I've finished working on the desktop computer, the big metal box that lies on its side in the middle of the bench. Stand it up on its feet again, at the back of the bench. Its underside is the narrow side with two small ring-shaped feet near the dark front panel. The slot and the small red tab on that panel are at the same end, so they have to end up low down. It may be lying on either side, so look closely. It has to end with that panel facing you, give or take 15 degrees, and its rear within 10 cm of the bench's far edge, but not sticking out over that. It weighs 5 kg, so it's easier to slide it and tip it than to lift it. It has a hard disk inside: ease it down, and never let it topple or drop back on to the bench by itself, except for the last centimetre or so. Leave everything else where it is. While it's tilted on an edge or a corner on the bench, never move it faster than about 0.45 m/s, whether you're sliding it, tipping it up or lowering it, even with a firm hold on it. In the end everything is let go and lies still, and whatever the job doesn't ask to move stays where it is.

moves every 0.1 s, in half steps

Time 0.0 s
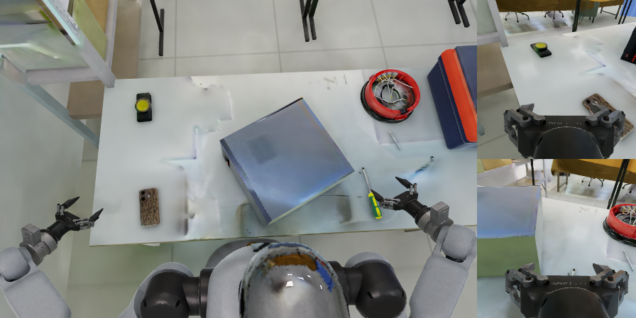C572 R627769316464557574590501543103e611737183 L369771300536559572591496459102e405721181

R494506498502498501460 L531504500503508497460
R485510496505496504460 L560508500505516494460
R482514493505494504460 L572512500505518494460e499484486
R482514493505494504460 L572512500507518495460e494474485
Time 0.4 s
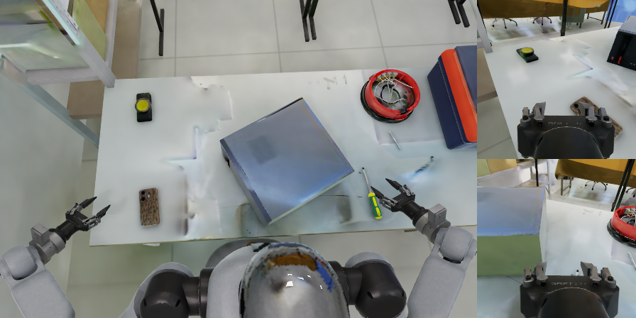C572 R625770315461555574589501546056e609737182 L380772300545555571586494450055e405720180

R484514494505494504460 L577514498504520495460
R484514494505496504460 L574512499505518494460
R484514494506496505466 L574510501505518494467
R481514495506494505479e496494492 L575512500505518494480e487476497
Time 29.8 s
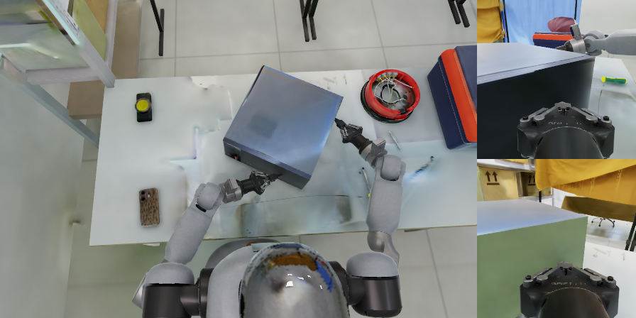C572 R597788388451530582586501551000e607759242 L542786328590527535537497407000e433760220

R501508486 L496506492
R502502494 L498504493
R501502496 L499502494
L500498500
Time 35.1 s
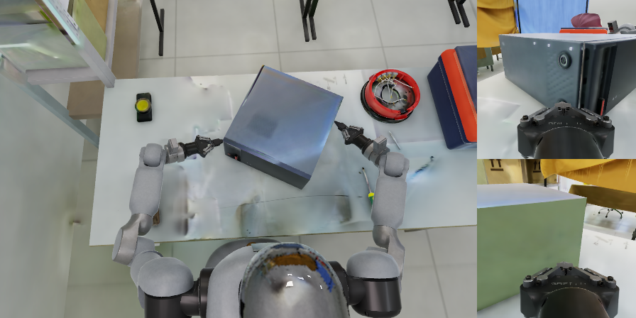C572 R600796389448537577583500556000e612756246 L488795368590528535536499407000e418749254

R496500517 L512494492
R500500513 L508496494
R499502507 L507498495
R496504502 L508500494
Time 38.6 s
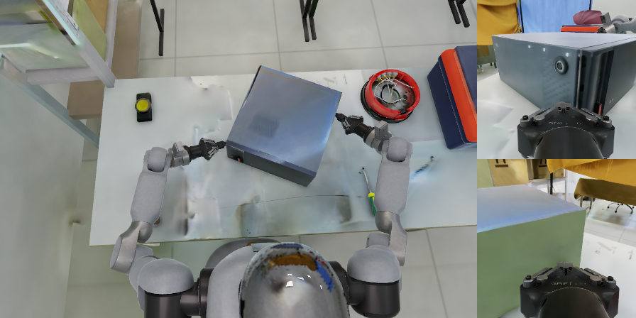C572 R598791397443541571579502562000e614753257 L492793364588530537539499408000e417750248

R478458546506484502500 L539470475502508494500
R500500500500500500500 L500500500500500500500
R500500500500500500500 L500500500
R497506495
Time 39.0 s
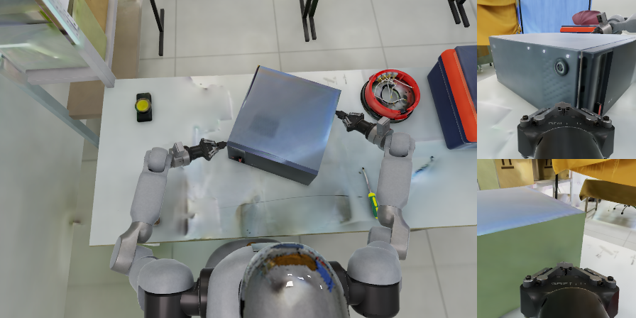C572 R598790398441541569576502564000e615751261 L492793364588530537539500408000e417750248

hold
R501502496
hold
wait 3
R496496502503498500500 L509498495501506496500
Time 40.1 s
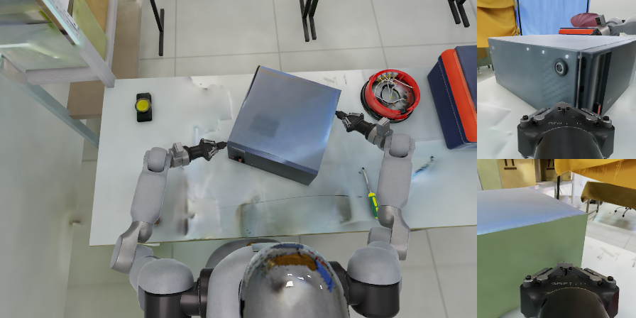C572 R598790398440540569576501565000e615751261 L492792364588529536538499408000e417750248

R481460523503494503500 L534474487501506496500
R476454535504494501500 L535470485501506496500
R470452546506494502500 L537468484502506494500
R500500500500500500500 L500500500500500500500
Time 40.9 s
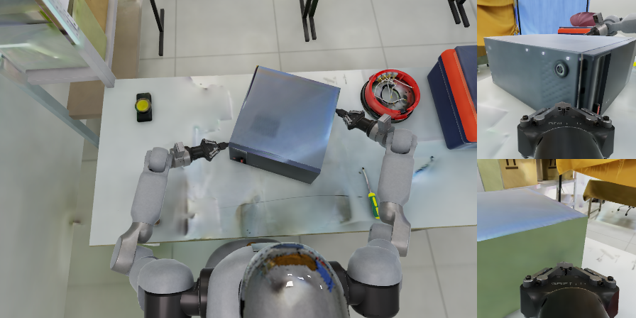C572 R598788399439541568574501567000e615750264 L494792363589530536538499407000e417750248

L500504503
L499502504
L497502503
L499502504
R494496501503498503500 L506502499501502498500
R489494504506498502500 L511500496504504495500
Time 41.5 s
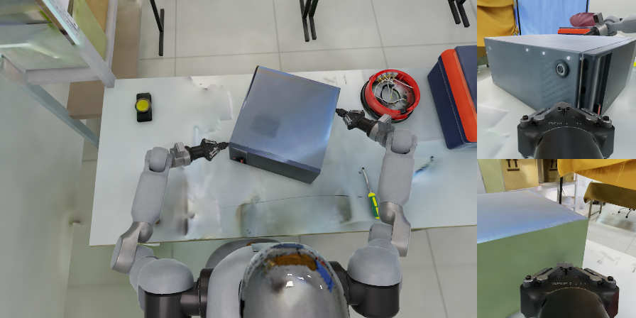C572 R597787399438540568574500567000e615750264 L494792363589529535537499407000e418751248

R488494505 L514496493
R486490507 L519492492
R484484507 L523488491
R482478509 L526484490
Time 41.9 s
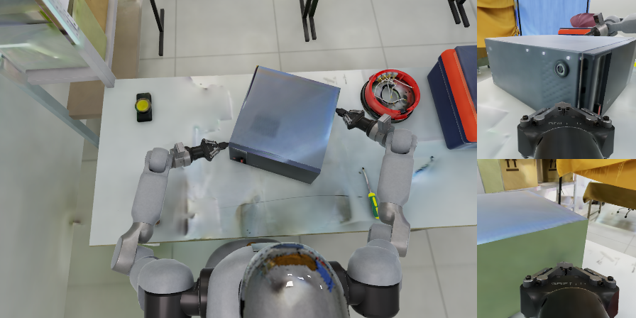C572 R597787399439540568575501567000e615750264 L494792363589529536538499408000e418751248

R483478512 L526484490
R483476512 L526484490
R481476513 L526484490
R482474516504496501500 L527482489
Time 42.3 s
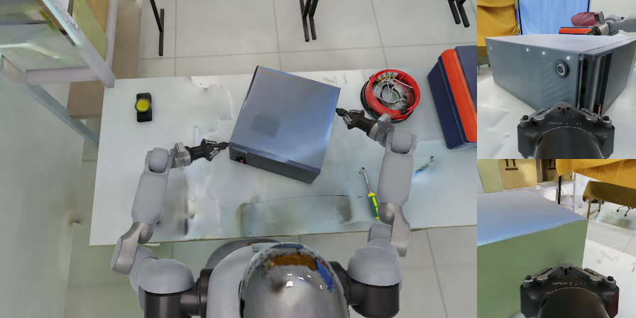C572 R597787399439541568575501567000e615750264 L494792363588530537538499408000e418751247

R479472519506496502500 L527482489
R478472521505498504500 L527480489503504497500
R478472521505498504500 L526480488503504497500
R475472521506496502500 L526478488501506496500
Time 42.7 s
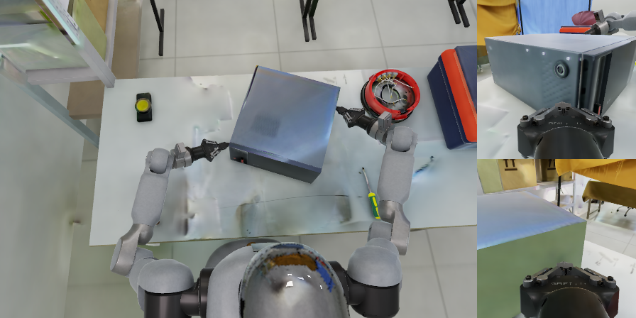C572 R598786401439541568575501566000e615749265 L494792363588531537539499408000e417751246

R475474521506496502500 L526478488502506494500
R473474520506496502500 L526478488504506495500
R473474520 L526478488504506495500
R471476520 L526478488502506494500
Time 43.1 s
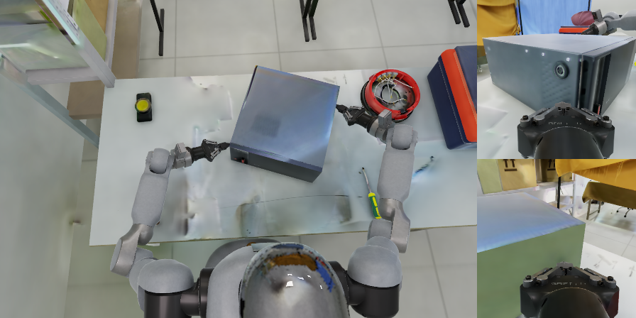C572 R598785402439541568575501567000e615749267 L495791362588530537539499408000e417751246

R471476520 L525476489502506494500
R471476520 L525476489502506494500
R500500500500500500500 L500500500500500500500
R500500500
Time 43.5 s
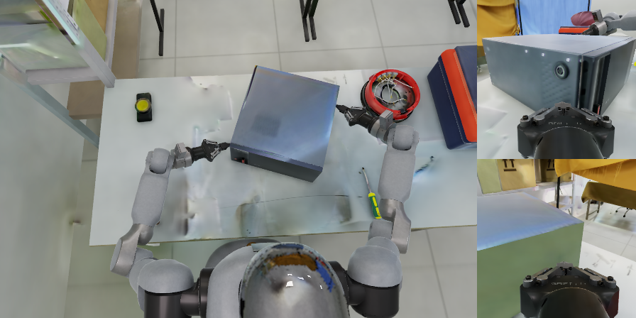C572 R598785402439541568575501566000e615749266 L495791362588530537539499408000e417751246

R493496505 L503498500
R497500503 L504498498
L504498498
L504498498
R489498501502498501500 L509496495503504497500
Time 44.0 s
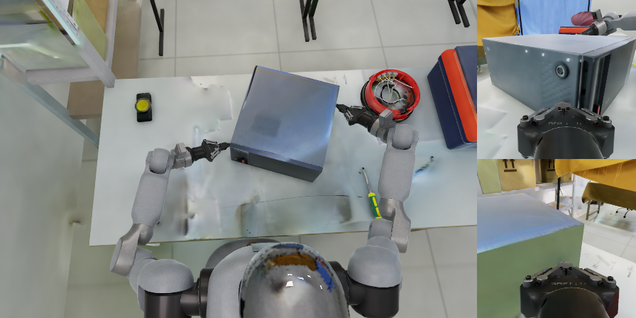C572 R598785402439540568575500567000e615749267 L495791362588530537539500408000e417751246

R483496502503496503500 L516496490504508493500
R482490503 L523492488502506494500
R479484506 L530488486
R480478509 L534482484
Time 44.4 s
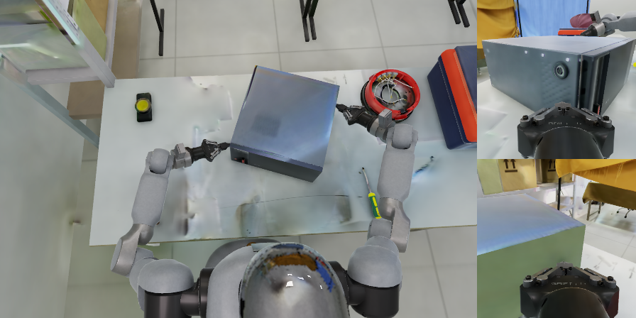C572 R597784403439540568575501567000e615749267 L495791362588529537538500408000e418751246

R477470512 L538478482500506497500
R476470514504496501500 L538478482501506496500
R476470514506496502500 L537478484502508494500
R474470515506496502500 L535478482502508494500
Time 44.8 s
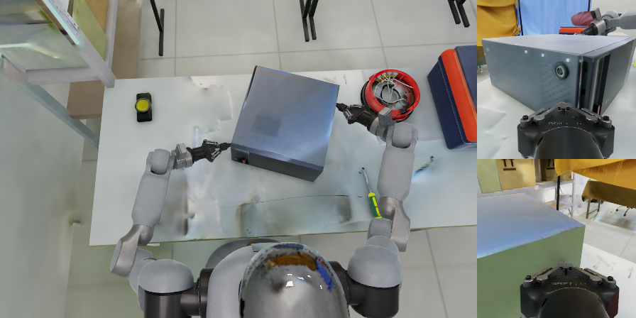C572 R598784403440542568575501566000e615748268 L495791362588530537539500408000e417751245

R473468517505496504500 L535478482502508494500
R472468518505496504500 L535476482502508494500
R471470520507496504500 L535476482502506494500
R469470521507494504500 L535476482502506494500
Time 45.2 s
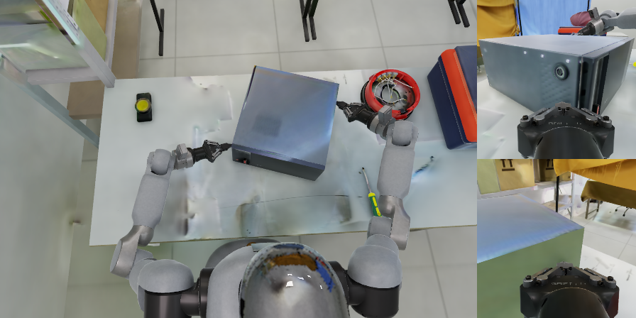C572 R597783405440542568575501566000e615748269 L496791361588530537539500408000e417751245

R468470520505494504500 L534476484502506494500
R466472519505496504500 L531476484502506494500
R466472519505496504500 L531476484502506494500
R465472520505494504500 L531476484502506494500
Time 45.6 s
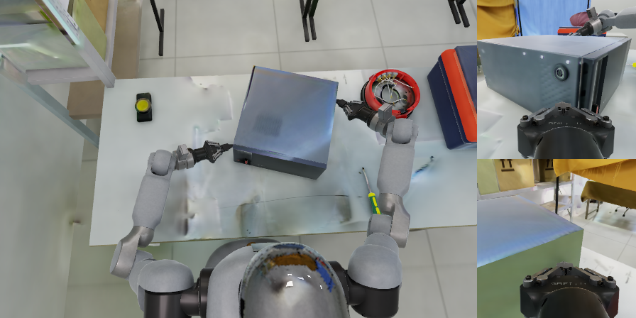C572 R597782407440542568575501566000e615747270 L497790361588530537539499408000e417751245

R500500500500500500500 L500500500500500500500
R500500500 L500500500
R497500497 L496504505
L496504505
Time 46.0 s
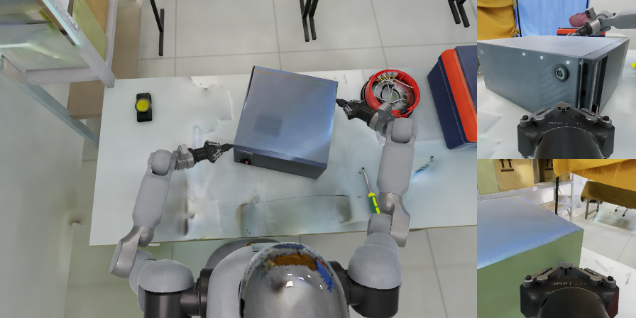C572 R597782407440542568575501566000e614747271 L497790361588530536538500408000e417751245

L496502505
L497502503
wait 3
R490496500503496503500 L504498498501502498500
R483494502506492505500 L511496493501504496500
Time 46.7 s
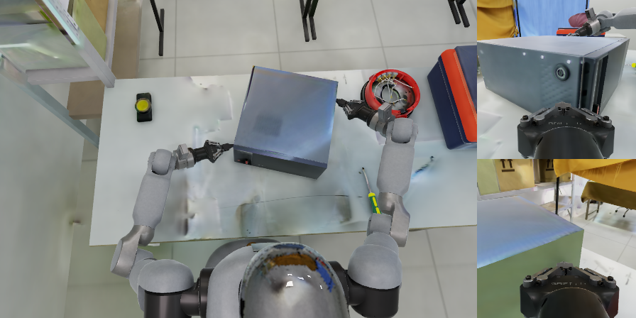C572 R597782407439541568575500567000e614747271 L497790361589529536538500407000e418751245

R479488503506494505500 L518492491
R475482505 L523488488
R472474508 L527482489
R470466511 L531476487
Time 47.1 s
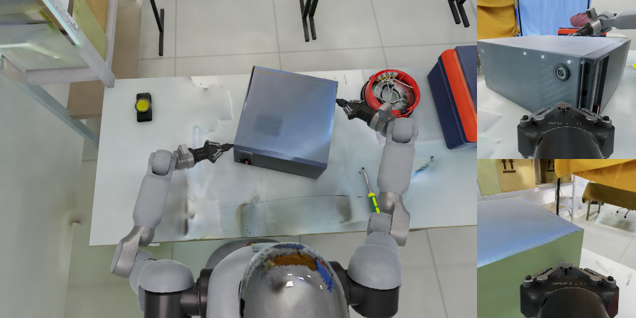C572 R597782407439541568575501567000e614747272 L497790361588530537539499408000e418751245

R471466513505496504500 L531476487503506497500
R471466513505494504500 L531476487504506495500
R470466514506494502500 L531476487502506494500
R469468516507494504500 L531476487502506494500
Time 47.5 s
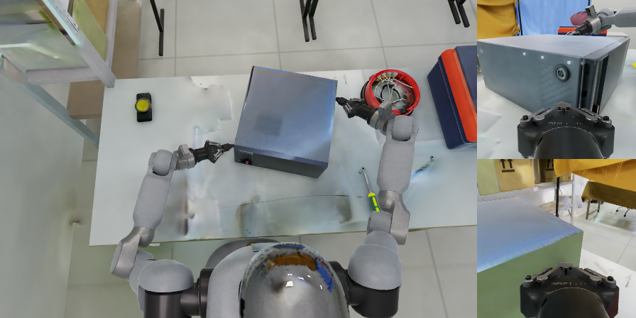C572 R597781408439542568575501566000e614746273 L498790361588531537539499408000e417751244

R469468516506496505500 L533474485502506494500
R468470517506496505500 L533474485502506494500
R466472519505494504500 L533474485502506494500
R466472519505494504500 L533474485504506493500
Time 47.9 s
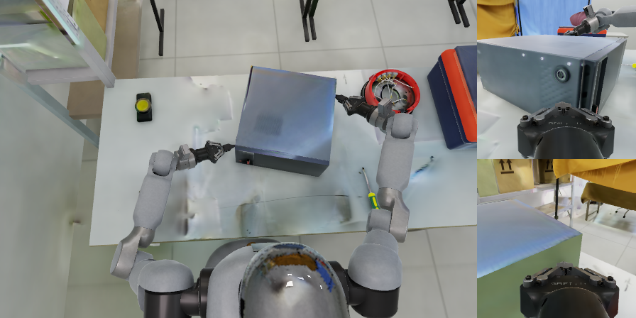C572 R596779410439541568575501566000e614745274 L498790360588531537539499408000e417751244

R466474519505494504500 L533474485504506495500
R500500500500500500500 L500500500500500500500
R500500500
R497500497 L496504505
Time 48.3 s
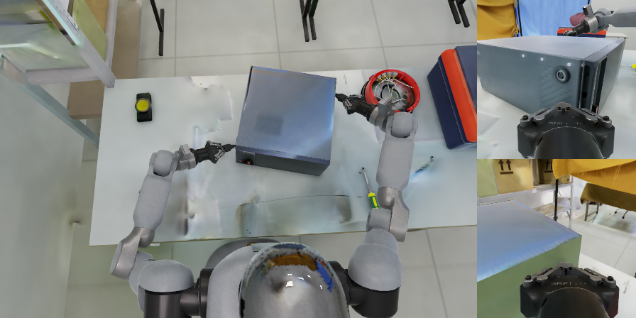C572 R596778411440541568575500566000e614745275 L499789360588530537539499408000e417751244

L496504505
L496504502
hold
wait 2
R488498498502496504500 L508500496501502498500
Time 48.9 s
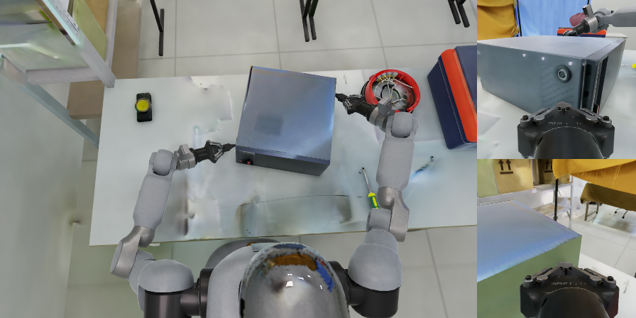C572 R596778411440541568575500566000e614745275 L499790360588530536538499408000e418751245

R481496498503492505500 L516498493504506495500
R476490501503494505500 L518496494503506497500
R472484503 L521492494
R471474507 L522488492
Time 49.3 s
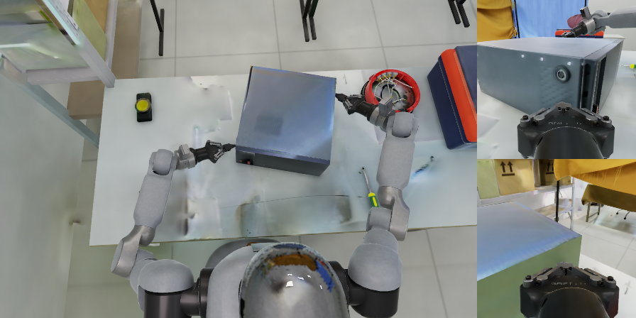C572 R596778411439540568575501567000e614745275 L499790360589529536537500407000e418751245

R468466510 L525484492
R468466510506496502500 L524484493
R467466512506494502500 L524484493
R466466516506494502500 L525484492501504496500
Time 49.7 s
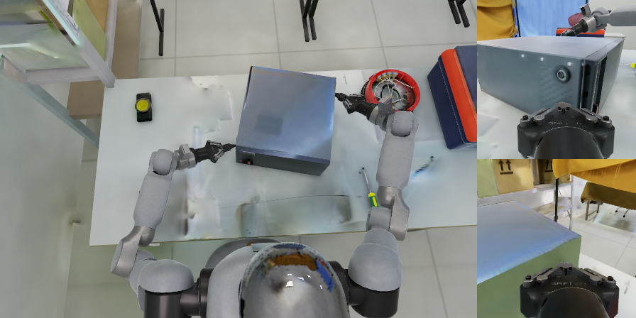C572 R596778412439542568575501566000e613745276 L499790360588530536538500407000e418751245

R465466518507494504500 L525482492501504496500
R464468519506496505500 L525482492502504494500
R464470519506496505500 L525482492502504494500
R462470521505496504500 L526482493504504495500
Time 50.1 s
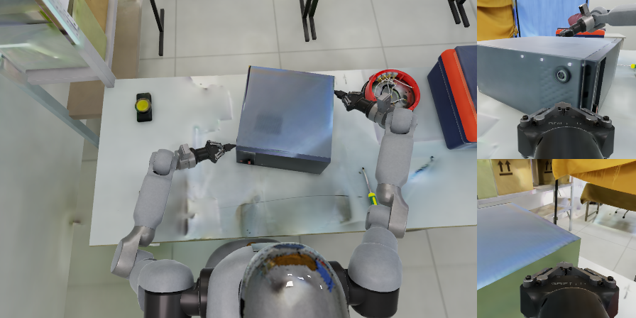C572 R595777414440541568575501566000e613744278 L499789360588530536538499407000e418751245

R462472521505494504500 L525480495
R462472521505494504500 L524480493
R461474519505496504500 L524480493
R461474519506496505500 L524480493
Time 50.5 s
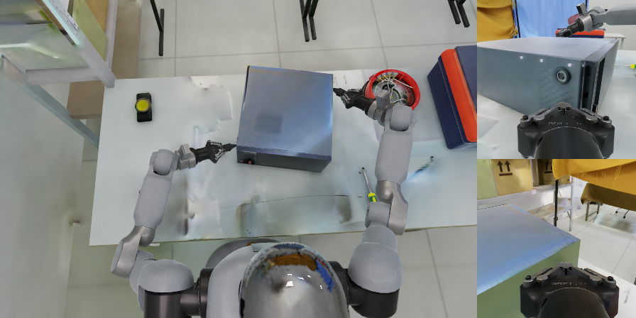C572 R594776416439541568575501566000e612743279 L499789360588530536538500407000e418751245

R500500500500500500500 L500500500500500500500
R500500500
hold
R508502494
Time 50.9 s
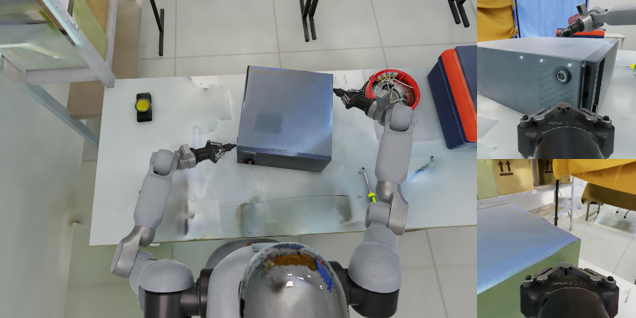C572 R594776415439542568575501566000e613743279 L499789360588530536538500407000e418751245

R508502494
R507502495
R507502498
R507504498
R507502498
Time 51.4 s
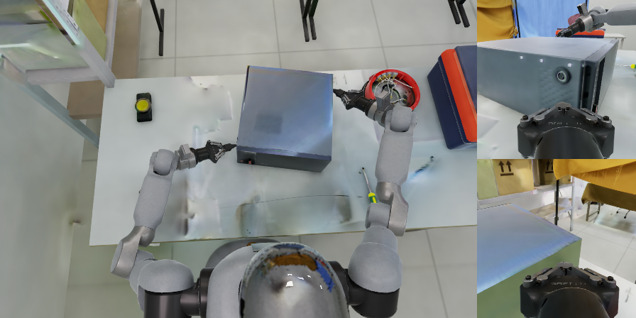C572 R594776415439541568575501567000e613744279 L499789360588530536538500407000e418751245

R506502499
R504500501
hold
hold
R506518499 L497498500
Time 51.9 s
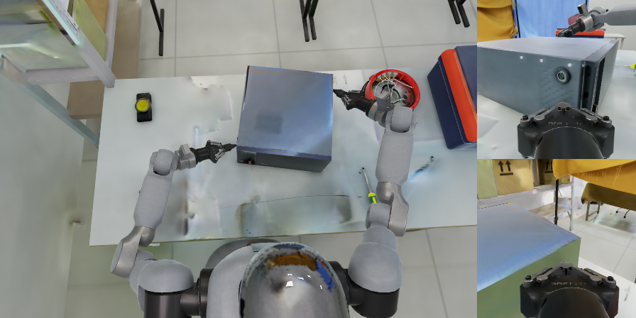C572 R595776415439541568575501566000e613743279 L499789360588530536538500407000e418751245

R508536499504500501500 L494498501500502497500
R503548500503498503500 L497498500501504496500
R492550501502498504500 L502502501
R480526502 L510502498
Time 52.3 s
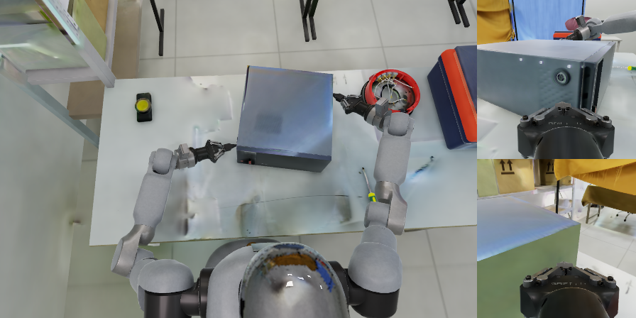C572 R595784414438539568574500567000e612743280 L499788360590528534536500407000e418751246

R472508503 L518500494
R472490506 L522496492
R475484505 L526492490
R472476508 L529488490
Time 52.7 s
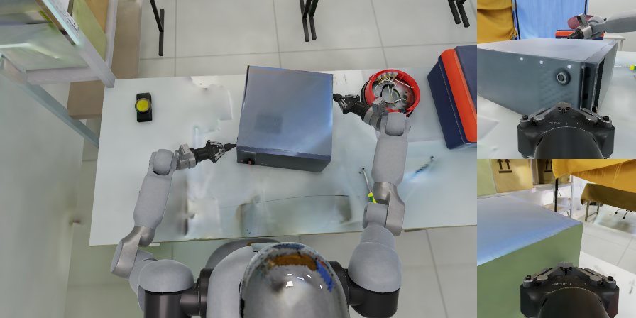C572 R594784415439540569575501566000e611744279 L499788360589529536538500407000e418751245

R471468513 L530484491
R470468514 L530484491
R469468516506496502500 L530484491501504496500
R468468517506496502500 L530482491502504494500
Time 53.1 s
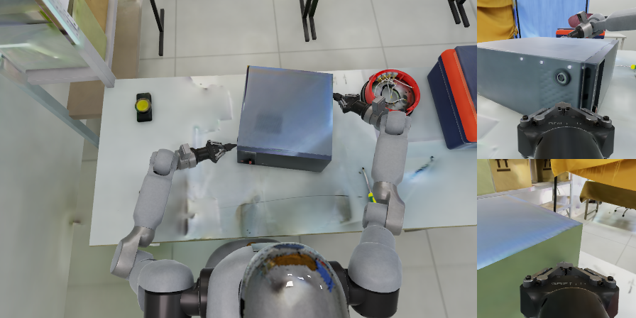C572 R594784415440541569576501565000e611744279 L500788360588530536538499407000e417751244

R465466520506496502500 L530482491502504494500
R463466524506496502500 L530482491502504494500
R460468524505496504500 L529482490501504496500
R500500500500500500500 L500500500500500500500
